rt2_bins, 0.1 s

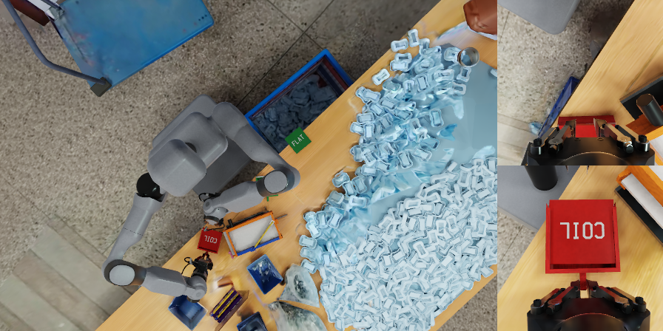R 388 -329 25, -14 22 -97, 85 53 -1, 9. L 300 -197 64, 21 -35 -91, 85 53 0, 25. Camera 153 167 2011, 3 -2 -100, 69 72 1

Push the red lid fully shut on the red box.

0 128 128 128 128 128 128 255 130 127 123 129 127 128 178
